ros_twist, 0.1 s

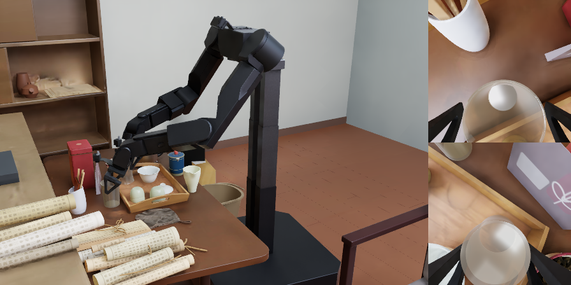R 589 -140 80, 37 30 -88, 64 -77 1, 64. L 679 44 82, 42 -14 -90, -34 -94 -1, 98. Base. Camera 846 1667 838, -33 -88 -34, -94 35 0

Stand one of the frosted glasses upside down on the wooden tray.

right_twist: {linear: {x: 0.000, y: 0.000, z: 0.000}, angular: {x: 0.00, y: 0.00, z: 0.00}}
right_gripper: {position: 0.081}
left_twist: {linear: {x: -0.003, y: -0.001, z: -0.004}, angular: {x: 0.01, y: 0.02, z: -0.02}}
left_gripper: {position: 0.061}
cmd_vel: {linear: {x: 0.000, y: 0.000}, angular: {z: 0.00}}
